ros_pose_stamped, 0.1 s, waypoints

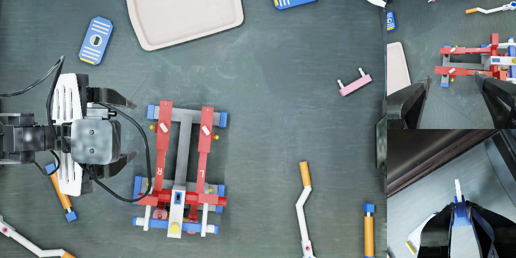R 332 -316 66, 56 0 -83, -41 -87 -27, 12. L 23 89 257, 6 -70 -71, -100 -1 -7, 58. Camera 3 6 871, 3 -2 -100, 0 -100 2
right_pose: {position: {x: 0.3316, y: -0.3160, z: 0.0664}, orientation: {x: -0.925, y: 0.243, z: -0.284, w: 0.073}}
right_gripper: {position: 0.0124}
left_pose: {position: {x: 0.0227, y: 0.0887, z: 0.2566}, orientation: {x: 0.649, y: -0.660, z: 0.293, w: 0.240}}
left_gripper: {position: 0.0584}

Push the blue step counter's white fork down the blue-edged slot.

right_pose: {position: {x: 0.3337, y: -0.2717, z: 0.0845}, orientation: {x: -0.898, y: 0.294, z: -0.273, w: 0.181}}
right_gripper: {position: 0.0000}
left_pose: {position: {x: 0.0613, y: 0.0301, z: 0.2651}, orientation: {x: 0.670, y: -0.664, z: 0.258, w: 0.208}}
left_gripper: {position: 0.0592}
